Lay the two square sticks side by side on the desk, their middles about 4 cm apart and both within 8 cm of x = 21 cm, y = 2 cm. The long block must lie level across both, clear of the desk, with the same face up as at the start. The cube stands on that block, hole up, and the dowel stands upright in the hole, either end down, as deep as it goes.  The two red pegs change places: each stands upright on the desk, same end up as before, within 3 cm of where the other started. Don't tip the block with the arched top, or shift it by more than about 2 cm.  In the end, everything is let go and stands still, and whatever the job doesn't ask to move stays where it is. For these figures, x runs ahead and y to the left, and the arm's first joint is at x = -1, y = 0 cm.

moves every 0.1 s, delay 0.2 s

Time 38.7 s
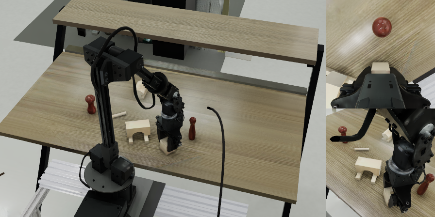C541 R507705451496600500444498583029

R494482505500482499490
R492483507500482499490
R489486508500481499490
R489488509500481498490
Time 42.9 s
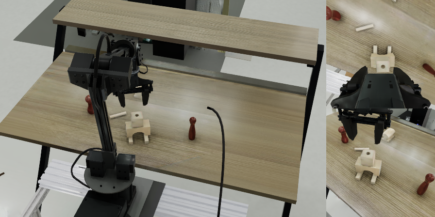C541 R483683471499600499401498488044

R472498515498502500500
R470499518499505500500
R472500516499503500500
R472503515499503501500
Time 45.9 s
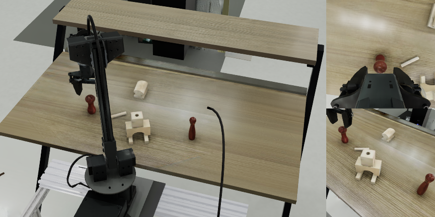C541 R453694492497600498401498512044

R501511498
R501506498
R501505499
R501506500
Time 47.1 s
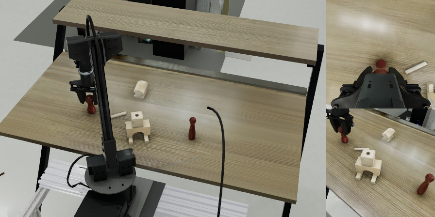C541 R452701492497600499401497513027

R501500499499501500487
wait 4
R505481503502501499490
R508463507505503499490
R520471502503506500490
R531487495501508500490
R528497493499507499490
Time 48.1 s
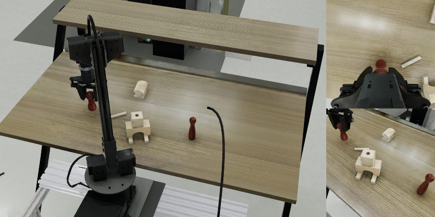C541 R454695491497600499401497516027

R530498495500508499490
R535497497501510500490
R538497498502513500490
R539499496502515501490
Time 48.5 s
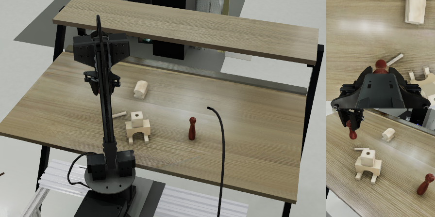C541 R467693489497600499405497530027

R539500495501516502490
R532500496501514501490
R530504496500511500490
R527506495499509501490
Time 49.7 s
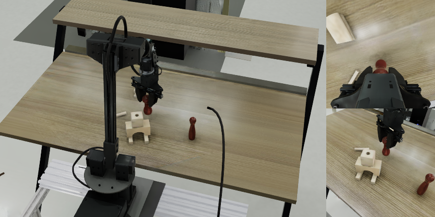C541 R493697485497600499420498560027

R504505499
R502505499
R500506500
R499505500
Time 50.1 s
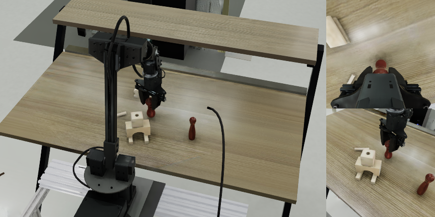C541 R495699484497600500421498561027

R499503500500499500517
R500501500500499500517
R499500500500499500513
hold
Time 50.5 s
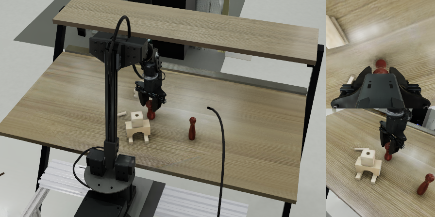C541 R495701484497600500421498561036

hold
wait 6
R501480504502499498500
R501459507504499497500
R496462505503502498500
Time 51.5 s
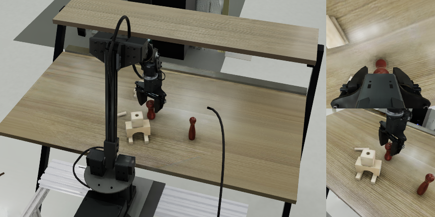C541 R495700484497600499421498561043

R492474504502504499500
R480496501498508500500
R471510501497513500500
R468514502498514500500
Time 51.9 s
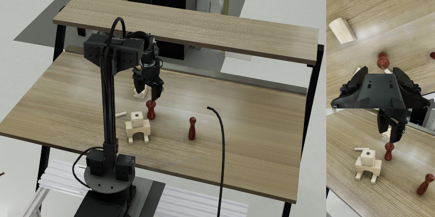C541 R492690484497600501426497567043

R470515504499515499500
R475517503499515500482
R479517501499513501483
R483516500498512502490
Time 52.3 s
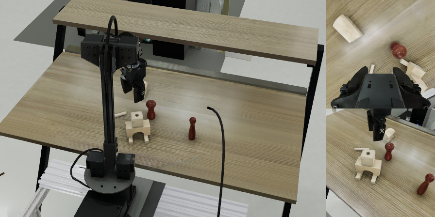C541 R483694486498600501442498581039

R489515500499509501500
R494513501500507500500
R496511500500506500500
R497510500500505500500
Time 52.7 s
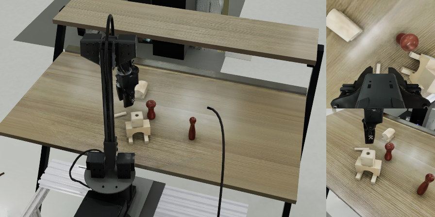C541 R478701486498600501455498589026

R497509500500505500500
R497508500500504500500
R498508500
R499508501
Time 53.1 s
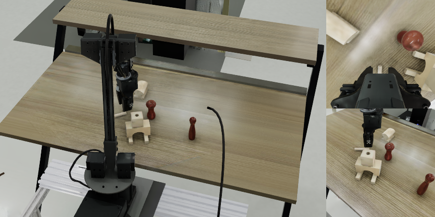C541 R478704486498600501460498591026

R499506500
R499502499
hold
R500501500
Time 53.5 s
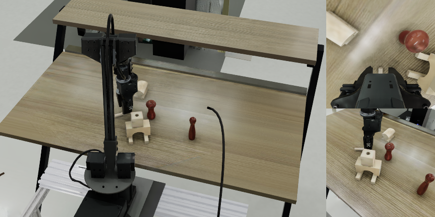C541 R478706486498600501460498592026

hold
R499504500
R499507500
R499508499
R499509499
R499508499
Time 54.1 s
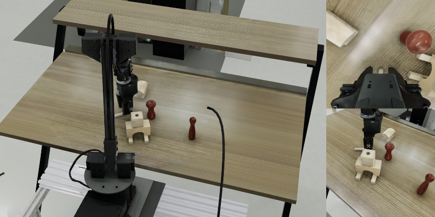C541 R478707487498600502460498592026

R499507499
R499504499500502500474
R499501499500502500474
R500501499500501500488
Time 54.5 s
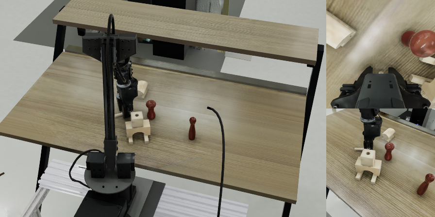C541 R477710487498600502460498592019

R500501499500501500494
R499501499500501500494
R499501499500501500494
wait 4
R498481504503499497494
R496460508506497494494
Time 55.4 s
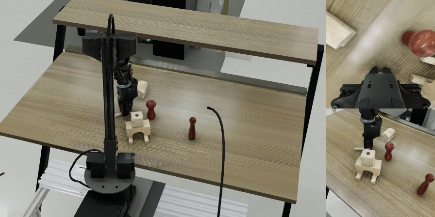C541 R477710487498600503461497592007

R496458506507499489494
R498465503507503485494
R498471500506503484494
R499473499506503484494
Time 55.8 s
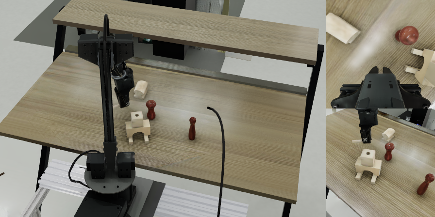C541 R477700486509599506464498593007

R501477494504503483494
R503480490503503483494
R503480490504503484494
R503479492505504484494
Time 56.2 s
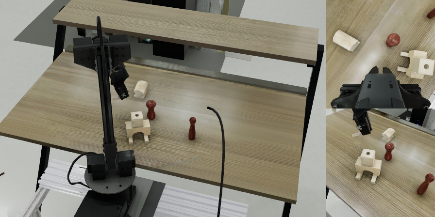C541 R479689484536593510470501596007

R504480491505504483494
R505481490505503483494
R505482488505503483494
R506483487505504483494
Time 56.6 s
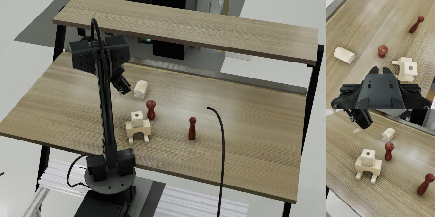C541 R481682480556582512477502597007

R507485485505504484494
R508486484504504484494
R510488482504504483494
R510491481505504483494
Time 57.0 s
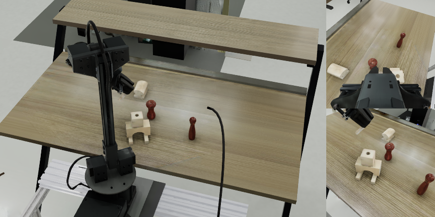C541 R485676473577563510485501599007

R505494488503502490494
R504499491501501492494
R506501490501502491494
R507503489500502491494
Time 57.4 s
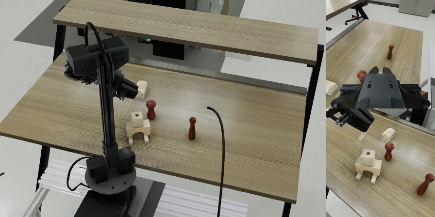C541 R487674467587549509490499599007

R504505495501501493494
R501506500501499496494
R499506502
R500503502
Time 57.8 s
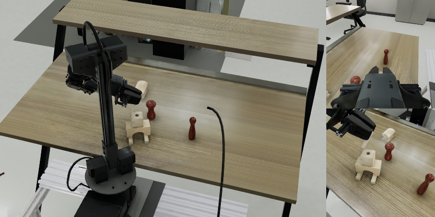C541 R489675464591542508492499600007

R502503502
R504503501501501499494
R506503500
R504501501
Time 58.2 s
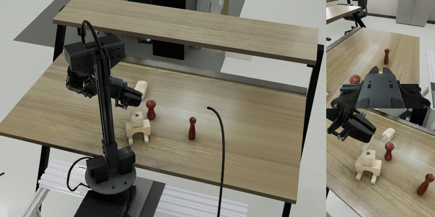C541 R489677464591540508491499600007

R503499500
R502499501
R501499501
R501499501
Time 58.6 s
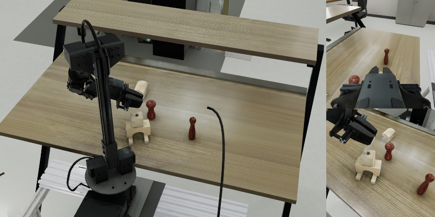C541 R490678464592539508492500600007

R501499501
R501499501
R501499501
R502499501
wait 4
R500500500
R501502500
R501502500
hold
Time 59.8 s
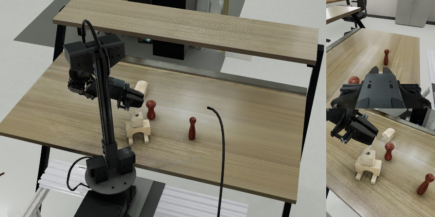C541 R491678465592539508492499600007

R501501499
R501501499
R501502500
R501502500
hold
R501501499
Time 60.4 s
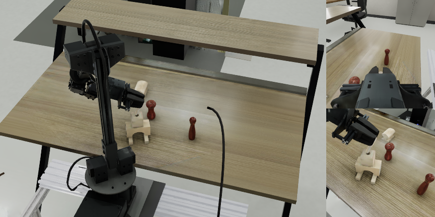C541 R491678465592539508492499600007

R501501499
R502501500
hold
hold
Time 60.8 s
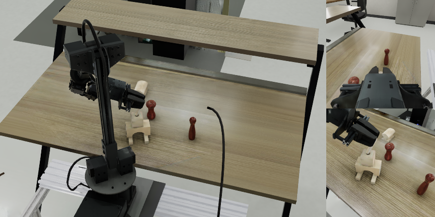C541 R491679465592539508492499600007

R501501499
hold
hold
R500501500
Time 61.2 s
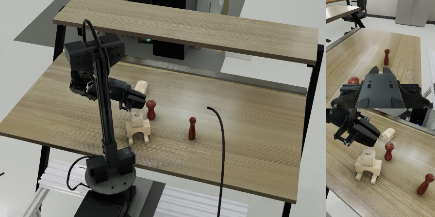C541 R492679465592539508492499600007

hold
R500501500
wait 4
R495499502501499493494
R490497504501497487494
R490498504499497490494
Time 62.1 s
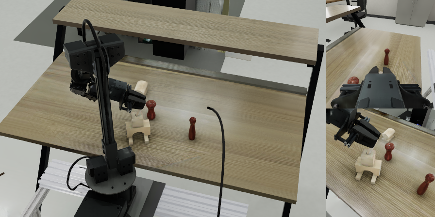C541 R492679465593537508493498600007

R491500500499496490494
R493501496499496486494
R492501498499496484494
R491501499500496485494
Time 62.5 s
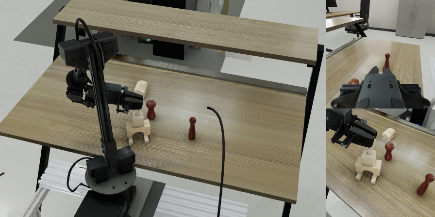C541 R490679465597523510490500599007

R492500500501497486494
R492500500501496487494
R496502500501498494494
R500503500500500500494
